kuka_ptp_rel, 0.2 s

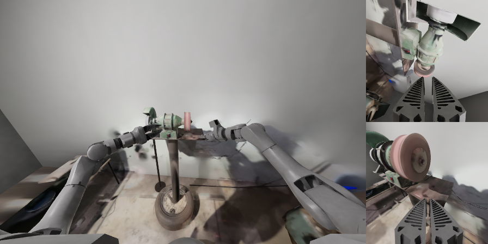R joints -41 -35 -20 -101 41 -56 9, 600 -113 48, 72 46 -52, 52 -85 -3, 10. L joints 65 26 -14 -93 -158 41 43, 511 182 167, 72 -69 -3, 26 23 94, 25. Base. Camera -111 23 490, 91 1 -41, 0 -100 0

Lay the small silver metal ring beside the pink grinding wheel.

R: PTP_REL {A1 4.83, A2 0.99, A3 -3.39, A4 5.64, A5 -1.31, A6 -1.69, A7 0.72}
R: GRIP(7.5)
L: GRIP(26.1)
